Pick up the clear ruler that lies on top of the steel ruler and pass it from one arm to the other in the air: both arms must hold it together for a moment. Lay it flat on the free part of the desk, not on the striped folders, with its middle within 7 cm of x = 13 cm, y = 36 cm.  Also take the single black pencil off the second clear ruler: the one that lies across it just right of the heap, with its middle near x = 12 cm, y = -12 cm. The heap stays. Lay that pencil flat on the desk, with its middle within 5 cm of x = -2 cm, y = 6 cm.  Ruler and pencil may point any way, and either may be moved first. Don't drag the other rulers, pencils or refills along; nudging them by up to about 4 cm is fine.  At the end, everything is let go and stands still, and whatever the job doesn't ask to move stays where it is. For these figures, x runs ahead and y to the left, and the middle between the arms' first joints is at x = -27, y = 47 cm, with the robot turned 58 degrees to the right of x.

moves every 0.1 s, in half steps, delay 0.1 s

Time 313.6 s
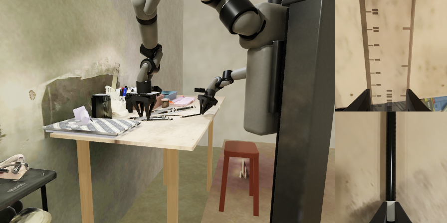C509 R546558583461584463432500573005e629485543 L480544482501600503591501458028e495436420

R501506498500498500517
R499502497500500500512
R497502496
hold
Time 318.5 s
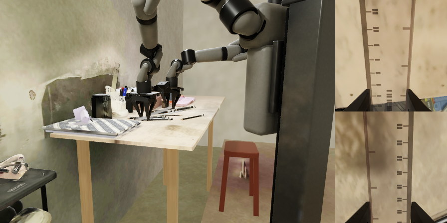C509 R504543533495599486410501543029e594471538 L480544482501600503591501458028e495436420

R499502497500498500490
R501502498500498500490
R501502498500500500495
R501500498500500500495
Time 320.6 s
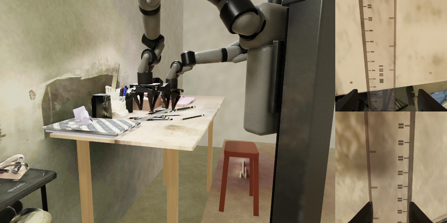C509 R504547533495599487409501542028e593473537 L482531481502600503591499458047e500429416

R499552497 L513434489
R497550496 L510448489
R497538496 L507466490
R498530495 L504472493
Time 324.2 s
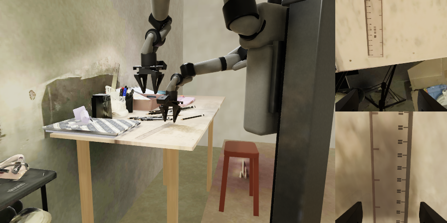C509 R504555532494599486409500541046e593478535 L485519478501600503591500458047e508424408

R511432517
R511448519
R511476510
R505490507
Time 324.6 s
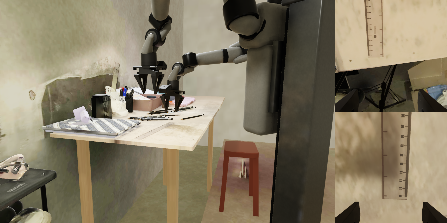C509 R506546535495599488409500542048e595473538 L485519478501600503591500458047e508424408

R501494503
R500494500
R500494500
R499494502
hold
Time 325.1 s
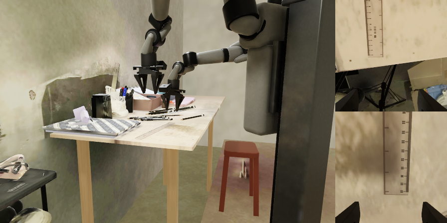C509 R506545535495599487409501542048e596472538 L485519478501600503591500458047e508424408

hold
hold
hold
hold
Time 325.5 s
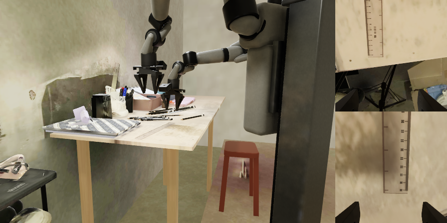C509 R506545535495599487409501542048e596472538 L485519478501600503591500458047e508424408

hold
hold
hold
hold
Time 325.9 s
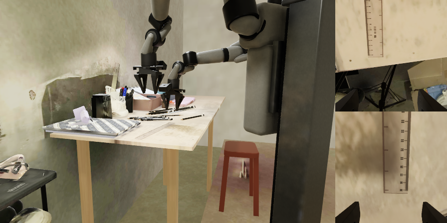C509 R506545535495599487409501542048e596472538 L485519478501600503591500458047e508424408

hold
hold
hold
hold
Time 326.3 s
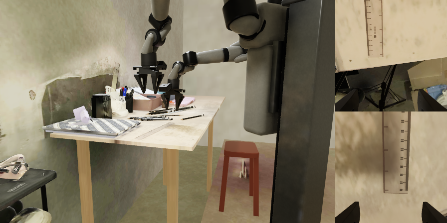C509 R506545535495599487409501542048e596472538 L485519478501600503591500458047e508424408

done
